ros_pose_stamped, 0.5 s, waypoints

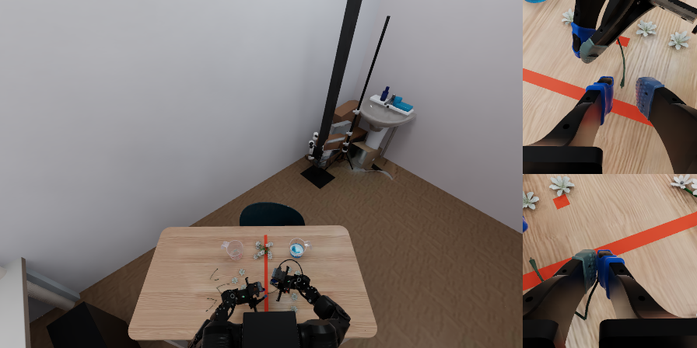R 288 -29 72, 27 70 -66, 93 -37 -2, 3. L 232 14 95, 30 -79 -53, -94 -32 -5, 21. Camera -94 13 1249, 69 0 -72, -1 -100 -2
right_pose: {position: {x: 0.2883, y: -0.0295, z: 0.0716}, orientation: {x: -0.756, y: -0.507, z: -0.339, w: 0.239}}
right_gripper: {position: 0.0030}
left_pose: {position: {x: 0.2318, y: 0.0138, z: 0.0951}, orientation: {x: 0.705, y: -0.519, z: 0.406, w: 0.261}}
left_gripper: {position: 0.0214}

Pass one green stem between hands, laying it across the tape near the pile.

right_pose: {position: {x: 0.2917, y: -0.0151, z: 0.0737}, orientation: {x: -0.738, y: -0.529, z: -0.338, w: 0.248}}
right_gripper: {position: 0.0000}
left_pose: {position: {x: 0.2390, y: 0.0087, z: 0.0916}, orientation: {x: 0.700, y: -0.540, z: 0.385, w: 0.263}}
left_gripper: {position: 0.0212}
